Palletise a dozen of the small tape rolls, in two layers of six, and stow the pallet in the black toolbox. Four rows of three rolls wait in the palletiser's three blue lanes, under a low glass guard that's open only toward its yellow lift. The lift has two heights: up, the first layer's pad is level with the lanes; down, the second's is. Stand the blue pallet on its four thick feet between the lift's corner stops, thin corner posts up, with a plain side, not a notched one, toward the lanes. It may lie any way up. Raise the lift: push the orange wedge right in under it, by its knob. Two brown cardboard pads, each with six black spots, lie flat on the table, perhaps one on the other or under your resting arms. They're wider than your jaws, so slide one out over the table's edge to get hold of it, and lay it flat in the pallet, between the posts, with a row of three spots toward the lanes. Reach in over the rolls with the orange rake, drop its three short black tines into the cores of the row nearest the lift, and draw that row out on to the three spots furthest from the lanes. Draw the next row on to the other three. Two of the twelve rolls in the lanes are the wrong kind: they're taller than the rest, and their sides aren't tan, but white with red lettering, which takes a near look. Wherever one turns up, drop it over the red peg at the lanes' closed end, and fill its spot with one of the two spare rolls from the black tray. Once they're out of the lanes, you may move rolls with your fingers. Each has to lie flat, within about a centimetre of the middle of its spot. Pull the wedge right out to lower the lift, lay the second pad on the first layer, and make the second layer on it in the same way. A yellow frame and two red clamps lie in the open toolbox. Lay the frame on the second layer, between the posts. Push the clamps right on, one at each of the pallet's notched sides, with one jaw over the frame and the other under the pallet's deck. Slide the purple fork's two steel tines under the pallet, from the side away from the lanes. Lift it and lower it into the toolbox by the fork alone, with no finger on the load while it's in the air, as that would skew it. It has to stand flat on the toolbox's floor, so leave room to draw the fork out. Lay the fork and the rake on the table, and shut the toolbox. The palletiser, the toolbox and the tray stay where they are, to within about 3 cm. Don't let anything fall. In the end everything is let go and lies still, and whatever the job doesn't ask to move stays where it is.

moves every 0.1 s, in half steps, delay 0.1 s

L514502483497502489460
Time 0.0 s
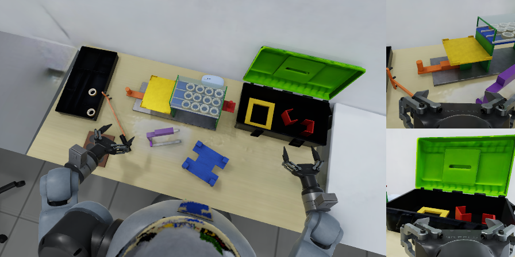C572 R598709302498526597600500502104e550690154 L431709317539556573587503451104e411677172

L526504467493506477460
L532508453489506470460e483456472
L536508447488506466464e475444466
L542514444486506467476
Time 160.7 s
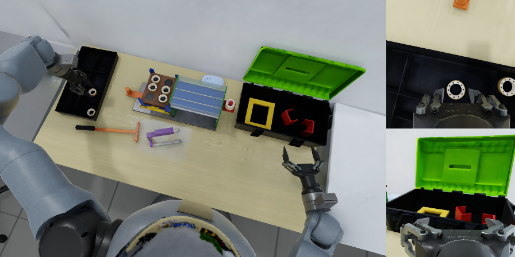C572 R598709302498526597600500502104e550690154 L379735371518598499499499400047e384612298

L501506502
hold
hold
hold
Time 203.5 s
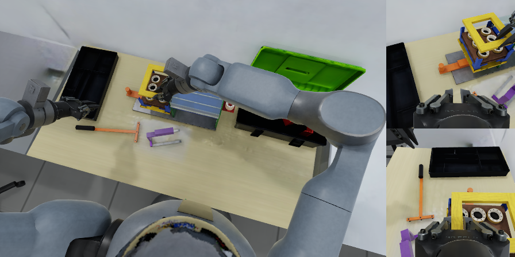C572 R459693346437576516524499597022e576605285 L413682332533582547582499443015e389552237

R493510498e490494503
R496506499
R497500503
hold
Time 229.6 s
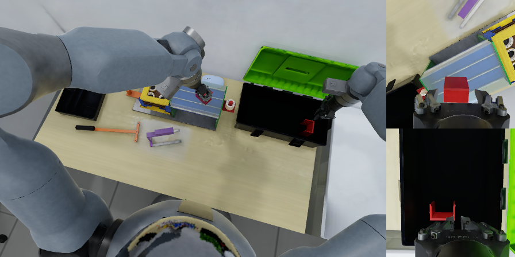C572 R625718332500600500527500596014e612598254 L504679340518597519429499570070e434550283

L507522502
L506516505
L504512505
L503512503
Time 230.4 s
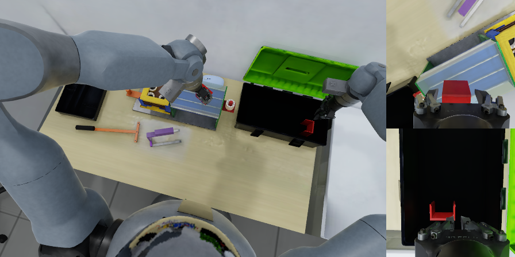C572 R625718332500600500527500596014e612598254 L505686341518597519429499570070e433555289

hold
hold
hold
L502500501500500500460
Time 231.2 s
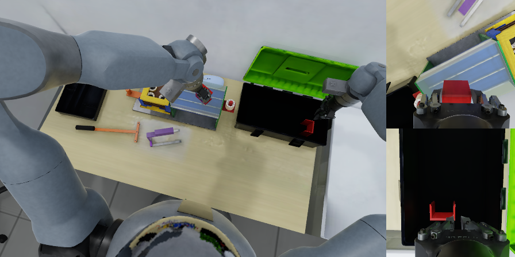C572 R625718332500600500527500596014e612598254 L505686342518597519429499570054e433555290

L499500498500500500460
L499480498
L499460498
L477454499502492499490
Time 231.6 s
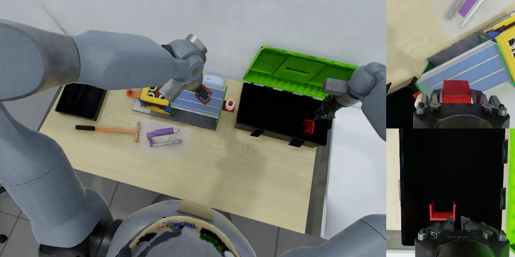C572 R625718332500600500527500596014e612598254 L505684341517597519429499570054e432554289

L452458493501484498490
L443468490500484500490
L438482487498482501490
L431494485500480500490
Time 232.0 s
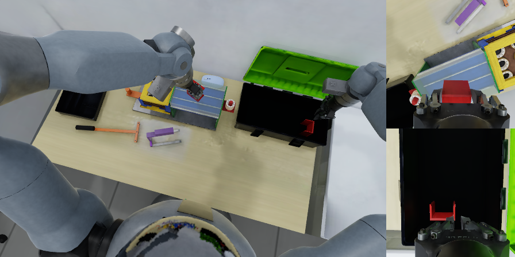C572 R625718332500600500527500596014e612598254 L496677340516597521422500563054e425550281

L427500486500478500490
L452502487498486501490
L451502490500486500490
L438502487500482500490
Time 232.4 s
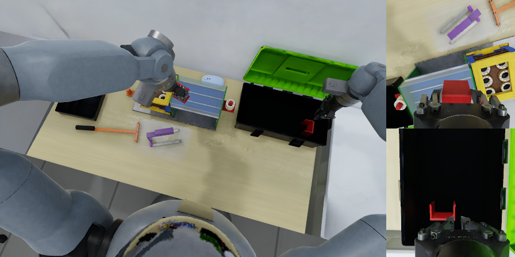C572 R625718332500600500527500596014e612598254 L484677338513597522415500552054e419548275

L428504484500480500490
L453502489500486500490
L455514488500486500490
L444524487500482500490
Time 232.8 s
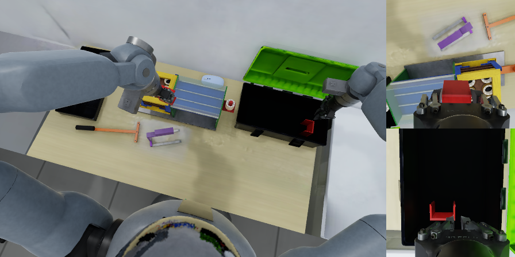C572 R625718332500600500527500596014e612598254 L472678336510596524409500541054e412548270

L434532482498480501490
L457522488500488500490
L468534491500492500490
L469552493500490500490
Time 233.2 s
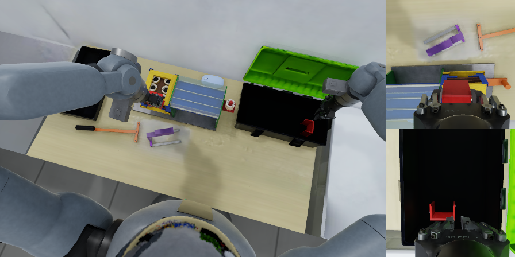C572 R625718332500600500527500596014e612598254 L462683334508596525405499531054e408549269

L463562488498488501490
L476542488498494501490
L489538493
L498538499e493524531
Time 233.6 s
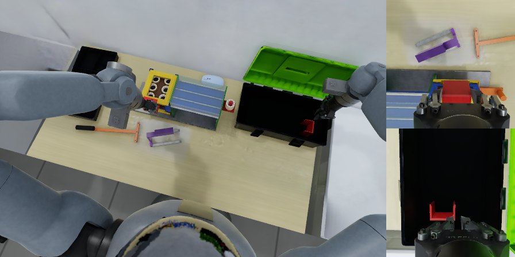C572 R625718332500600500527500596014e612598254 L456693333506596526403499526054e406552273

L498538494e493524531
L501530496
L501524498
L501520498
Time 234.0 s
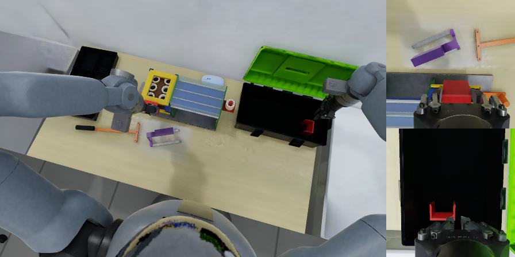C572 R625718332500600500527500596014e612598254 L456699332506596526403499526054e406556279

L502514499
L502512499
L502512499
L500512500
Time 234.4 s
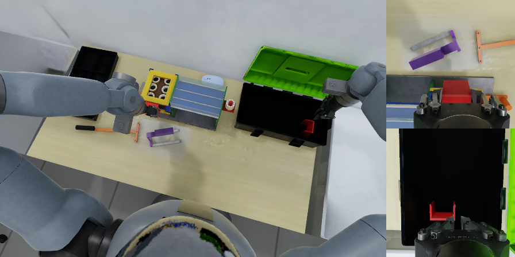C572 R625718332500600500527500596014e612598254 L456702332506597526403499526054e406557281

L502512499
L502508501
hold
hold
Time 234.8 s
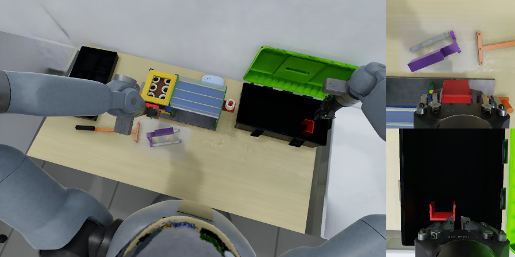C572 R625718332500600500527500596014e612598254 L456704332506597525403499526054e407558283

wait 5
L500500506
L501498510501498502490
L502498514
L505498515
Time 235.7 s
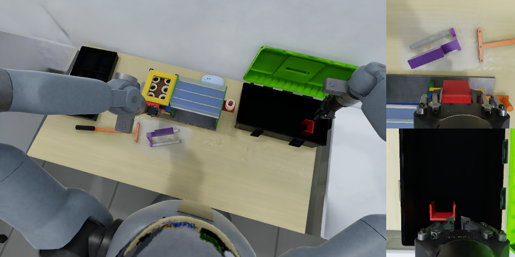C572 R625718332500600500527500596014e612598254 L456704333506596526403499525054e408558284

L504498520
L504498522
L503498518
L503498516
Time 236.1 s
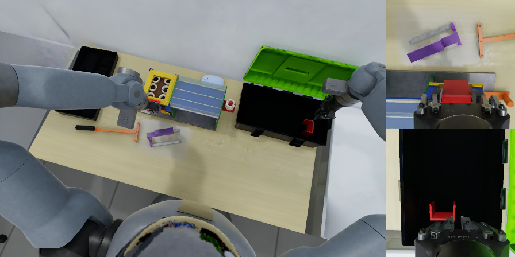C572 R625718332500600500527500596014e612598254 L457704337505597526403499525054e409559285

L504498513
L505498515
L503500511
L503500511
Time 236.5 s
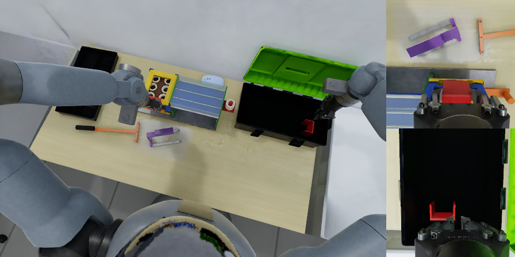C572 R625718332500600500527500596014e612598254 L458704339505597526403499525054e410559286

L503500511
L503500511
L502500508
L500498508e492506502
